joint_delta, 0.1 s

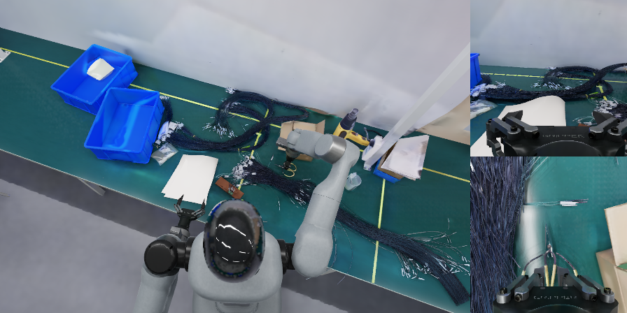R joints 39 72 -131 74 88 -26 -31, 530 -261 29, 0 1 -100, 90 -44 0, 18. L joints 135 -78 -37 -135 -11 -7 3, 306 208 168, 95 -18 -24, -18 -98 1, 102. Camera -119 -12 1398, 46 2 -89, 3 -100 -1

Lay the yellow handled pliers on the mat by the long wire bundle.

R491510490490506508502482
